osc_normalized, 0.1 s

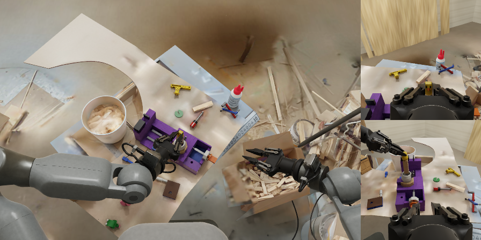R 392 -286 185, 49 68 -55, 82 -58 1, 27. L 466 -61 202, 75 -44 -50, -54 -84 -5, 16. Camera 70 -43 1113, 44 -2 -90, -3 -100 1

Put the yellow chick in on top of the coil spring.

[0.000, 0.000, 0.000, 0.000, 0.000, 0.000, 0.41, 0.001, 0.001, -0.006, 0.000, 0.000, 0.000, 1.00]
